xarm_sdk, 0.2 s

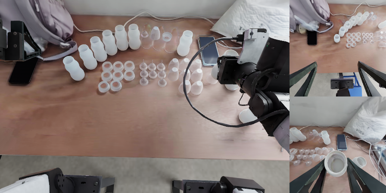R 358 -242 181, 84 2 -53, 2 -100 1, 47. L 273 277 304, 46 -1 -89, 1 -100 2, 98. Camera 50 -10 564, 43 2 -90, 4 -100 -1
right.set_servo_cartesian([358.5, -242.2, 181.4, 179.4, -57.7, 1.9])
right.set_gripper_position(407)
left.set_servo_cartesian([273.0, 276.7, 303.9, 178.8, -27.5, 1.3])
left.set_gripper_position(850)

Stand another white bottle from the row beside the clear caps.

right.set_servo_cartesian([334.8, -273.1, 159.8, 180.7, -56.8, -7.9])
right.set_gripper_position(156)
left.set_servo_cartesian([273.1, 276.6, 304.1, 178.8, -27.5, 1.3])
